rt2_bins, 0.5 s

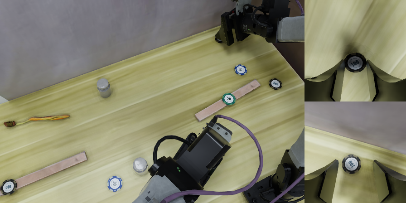R 489 -378 40, 81 23 -55, 27 -96 1, 62. L 133 -61 38, 23 -45 -86, -88 -47 1, 39. Camera 56 80 702, 40 -18 -90, -41 -91 0

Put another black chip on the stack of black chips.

0 128 128 128 128 127 127 74 128 129 128 129 127 128 178
